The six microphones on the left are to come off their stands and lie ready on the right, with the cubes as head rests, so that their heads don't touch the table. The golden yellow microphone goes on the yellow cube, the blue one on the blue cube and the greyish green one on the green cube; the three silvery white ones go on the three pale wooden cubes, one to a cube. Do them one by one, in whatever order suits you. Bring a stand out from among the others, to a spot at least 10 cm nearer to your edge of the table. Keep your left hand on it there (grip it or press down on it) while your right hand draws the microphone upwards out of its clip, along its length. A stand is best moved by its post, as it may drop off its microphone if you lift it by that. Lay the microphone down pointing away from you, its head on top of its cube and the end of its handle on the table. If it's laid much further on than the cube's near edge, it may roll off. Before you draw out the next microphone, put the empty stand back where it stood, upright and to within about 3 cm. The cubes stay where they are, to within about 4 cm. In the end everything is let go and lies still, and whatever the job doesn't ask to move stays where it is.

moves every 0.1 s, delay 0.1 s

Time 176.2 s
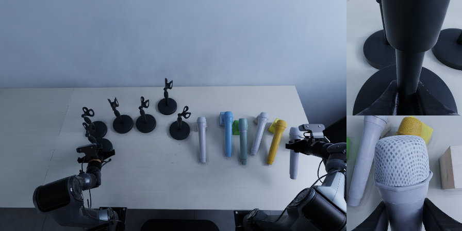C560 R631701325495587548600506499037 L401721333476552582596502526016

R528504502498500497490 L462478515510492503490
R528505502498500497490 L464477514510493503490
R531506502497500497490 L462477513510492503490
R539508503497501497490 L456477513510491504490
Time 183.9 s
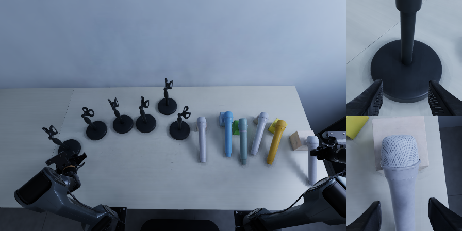C560 R658706317504591540600499494052 L365727322451553569582502558048

R499480488 L500490502504500502500
R500481489 L500490502504500502500
R500484490 L500490502504500502500
R500488492 L500490502504500502500
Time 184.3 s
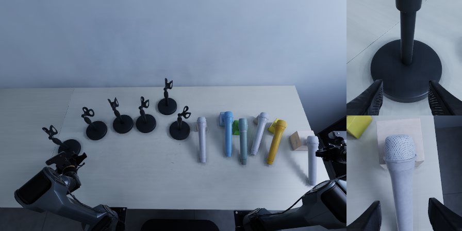C560 R658700314504591540600499494052 L365727322451553569582502558048

R500491493 L500490502504500502500
R500491494 L500491502503500501500
R500491494 L500494502
R500491494 L500497501
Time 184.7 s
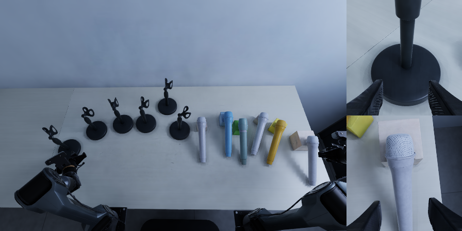C560 R658697313503591540600499494052 L365725322450551570582501558048

R500491494
R500493494
R501496495
R501498497
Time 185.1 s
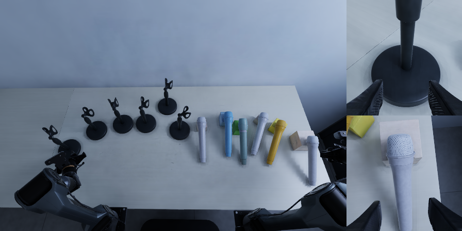C560 R658695312503591540600499494052 L365725322450551570582501558048

R501499497
R500499497
R500499498
R500499498
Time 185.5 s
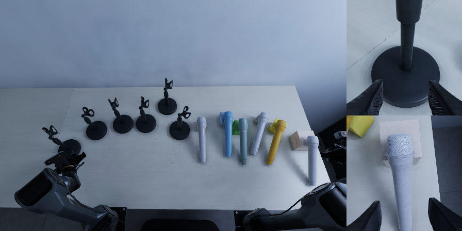C560 R658695312503591540600499494052 L365725322450550570581501558048

R500499497
R501500498
R501499498
R500499498
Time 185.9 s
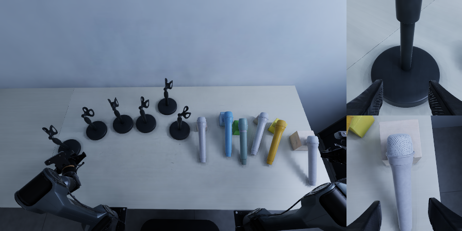C560 R658695312503591540600499494052 L365725322450551570582501558048

R500500498
R500500497
R500500497
R500500498
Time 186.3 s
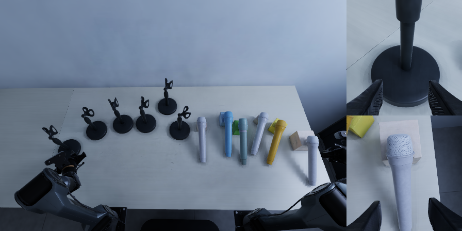C560 R658695312504591540600499494052 L365725322450551570582501558048

R500500498
R500500497
R500500498
R500500498
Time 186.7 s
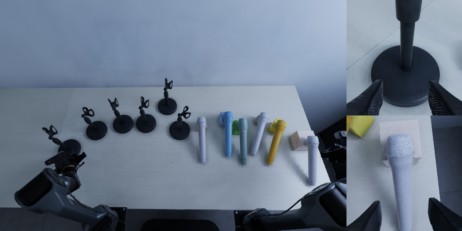C560 R658695312504591540600499494052 L365725322450551570582501558048

R500500497
R500500497
R500500498
R500500497
R500500497
R500500498
R500500497
R500500497
R500500498
R500500498
R500500497
R500500497
R500500498
R500500498
R500500497
R500500497
R500500497
done
